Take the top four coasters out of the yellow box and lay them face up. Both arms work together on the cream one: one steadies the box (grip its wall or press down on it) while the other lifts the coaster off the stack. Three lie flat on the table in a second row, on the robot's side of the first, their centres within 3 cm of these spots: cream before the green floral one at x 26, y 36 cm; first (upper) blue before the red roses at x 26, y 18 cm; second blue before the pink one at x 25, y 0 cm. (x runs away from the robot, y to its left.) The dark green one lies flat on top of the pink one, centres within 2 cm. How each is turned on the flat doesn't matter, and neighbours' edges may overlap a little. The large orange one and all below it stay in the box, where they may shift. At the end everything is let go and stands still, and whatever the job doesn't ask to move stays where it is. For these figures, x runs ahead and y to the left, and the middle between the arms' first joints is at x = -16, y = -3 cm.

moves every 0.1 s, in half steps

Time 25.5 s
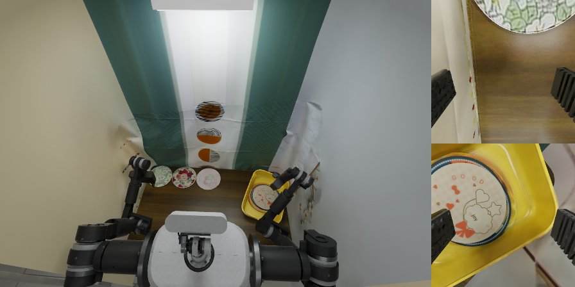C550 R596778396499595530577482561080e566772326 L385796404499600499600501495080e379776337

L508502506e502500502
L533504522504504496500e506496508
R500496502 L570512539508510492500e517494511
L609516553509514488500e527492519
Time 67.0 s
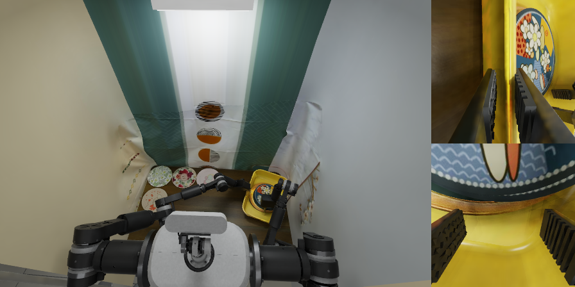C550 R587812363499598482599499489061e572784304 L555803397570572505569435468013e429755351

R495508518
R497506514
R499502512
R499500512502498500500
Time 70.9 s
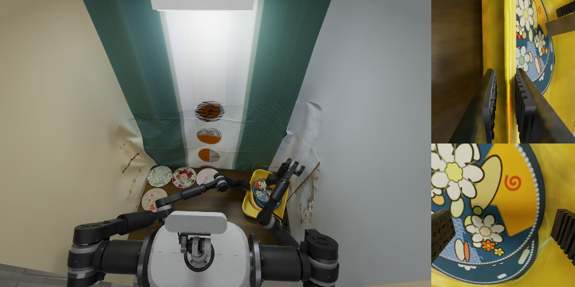C550 R598808404492600498597508521080e567766335 L555803397570572505569435468013e429755351

R506524498
R502522496
R500522498e517514487
R500516498e519514489
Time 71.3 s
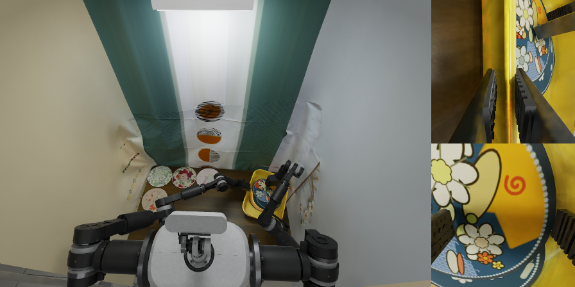C550 R598812404492600498597509521080e569768333 L555803397570572505569435468013e429755351

R506512496
R494506496
R484502497
R490500498500500502495
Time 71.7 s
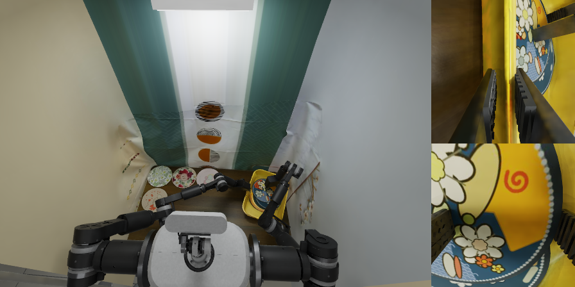C550 R598814403492600498597508521079e569769332 L555803397570572505569435468013e429755351

R496500498500498502495e506504496
R500500498500500500495
R502502498500500498495
R500502500500500500495
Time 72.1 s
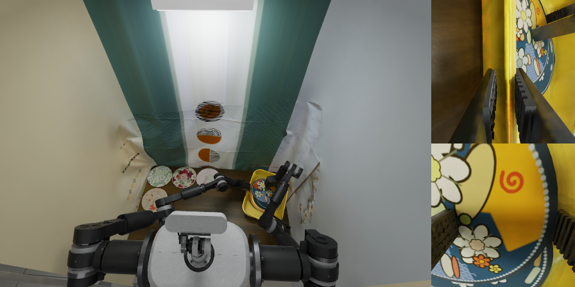C550 R597814403492600498597508522074e569770331 L555803397570572505569435468013e429755351

R500500500500500500495
R500500500500500500495
R500500500500500500495
R500500500500500500495
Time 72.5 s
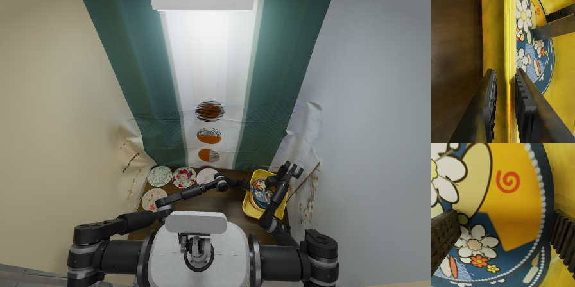C550 R598814403492600498597508521070e570770331 L555803397570572505569435468013e429755351

R500500500500500500495
R500500500500500500495
R500500500500500500495
R500500500500500500508
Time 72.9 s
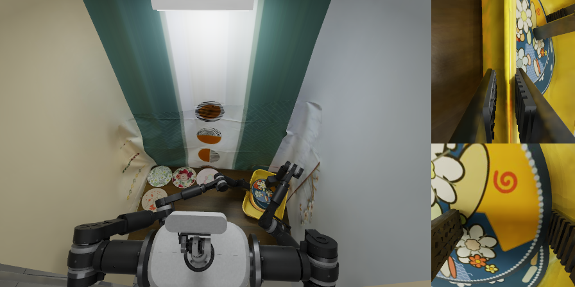C550 R598813403492600498597508521066e570770331 L555803397570572505569435468013e429755351

hold
hold
hold
R498492500
R498482500
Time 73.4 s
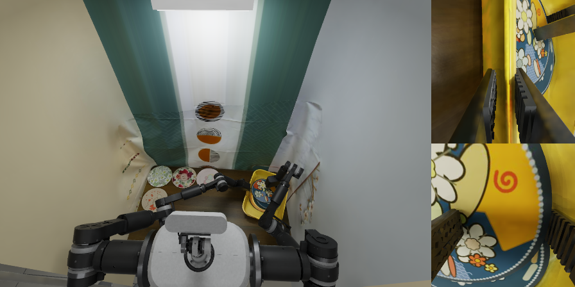C550 R598813403492600498597508521066e570770331 L555803397570572505569435468013e429755351

R500474500498500502500
R498472502496500504500
R498470504496502504500
R498480502e516496509
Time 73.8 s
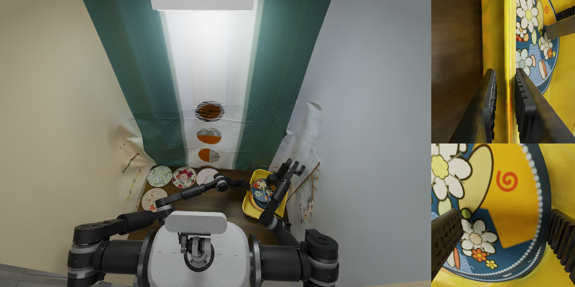C550 R597807403489599495597511519067e571767335 L555803397570572505569435468013e429755351

R498480502496500502500e518496509
R498476500494498500500
R496470502494500502500
R496476502
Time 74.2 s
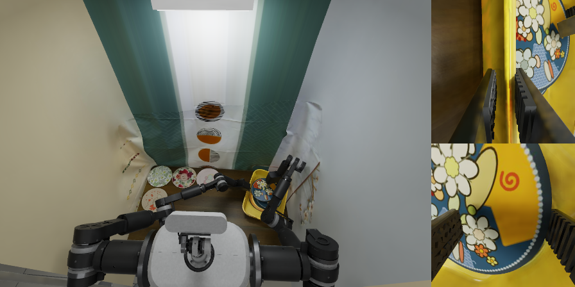C550 R596803402488599491597514519067e573765338 L555803397570572505569435468013e429755351

R494478502496500502500
R492476502492502502500
R490472502492502504500
R492480502
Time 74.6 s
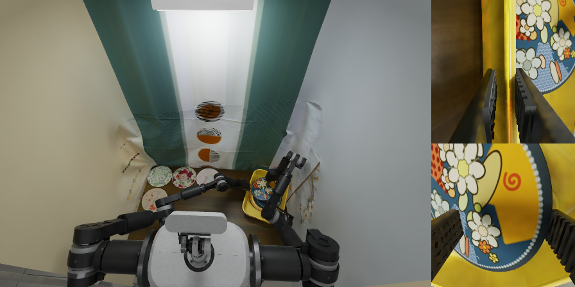C550 R594798403486598487597517518067e574762341 L555803397570572505569435468013e429755351

R492480502498502504500
R488478501498504504500
R486476503498504504500
R490484502e508498504
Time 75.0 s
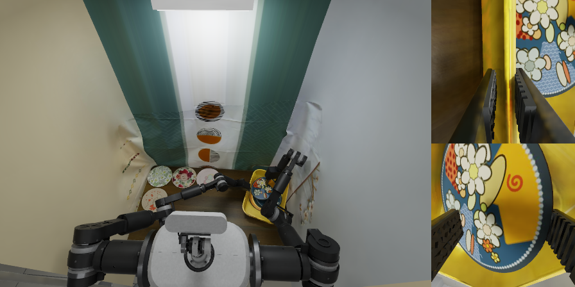C550 R592793403482597486597520515067e573760343 L555803397570572505569435468013e429755351

R488484501500502504500e508498504
R488482499500504506500
R484478501500504506500
R482478503500506506500
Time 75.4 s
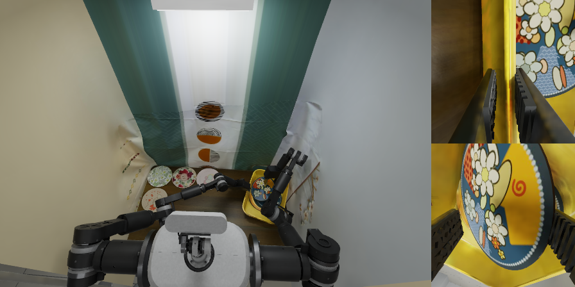C550 R588790403478596486596524513067e573760344 L555803397570572505569435468013e429755351

R480480503504508508500
R478480503506506508500
R478482501504508508500
R476484501504510508500
